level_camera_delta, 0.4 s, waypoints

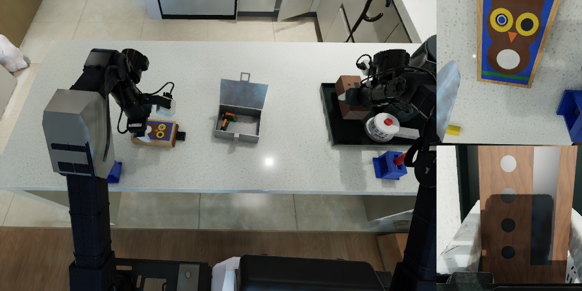R 421 628 465, 1 87 49, 100 0 -1, 62. L -199 603 358, 6 100 3, 4 3 -100, 97. Camera 691, 0 90 43, 100 0 0

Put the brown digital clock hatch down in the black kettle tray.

R500500500500500500459 L500530510498516507501
